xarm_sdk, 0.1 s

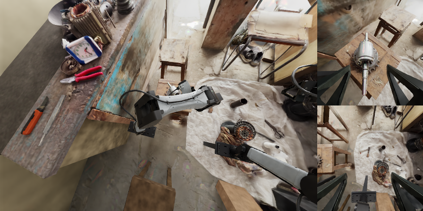R 276 -358 313, 46 -1 -89, 1 -100 1, 98. L 268 80 153, 54 48 -69, 70 -71 5, 81. Camera 19 104 683, 26 17 -95, 23 -97 -11
right.set_servo_cartesian([275.8, -357.9, 313.2, 179.1, -27.7, 0.8])
right.set_gripper_position(850)
left.set_servo_cartesian([268.3, 80.0, 152.8, 175.9, -46.3, 47.3])
left.set_gripper_position(701)

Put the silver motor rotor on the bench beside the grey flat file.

left.set_servo_cartesian([267.1, 89.2, 153.5, 180.3, -49.5, 43.4])
left.set_gripper_position(694)
